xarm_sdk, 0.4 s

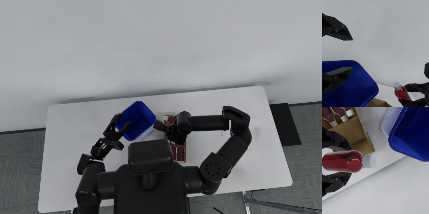R 359 -150 265, 59 -9 -80, 69 -45 56, 50. L 376 150 341, 82 -53 -22, -47 -40 -78, 70. Camera -10 -43 1512, 35 -2 -94, -6 -100 0
right.set_servo_cartesian([358.7, -149.8, 265.0, 145.2, -11.7, 64.8])
right.set_gripper_position(410)
left.set_servo_cartesian([376.1, 150.4, 340.8, -105.5, -35.5, -113.7])
left.set_gripper_position(578)

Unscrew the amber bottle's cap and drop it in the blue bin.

right.set_servo_cartesian([416.3, -148.8, 288.3, 127.6, -8.5, 94.0])
right.set_gripper_position(61)
left.set_servo_cartesian([332.6, 40.9, 342.9, -100.5, -21.5, -126.6])
left.set_gripper_position(442)
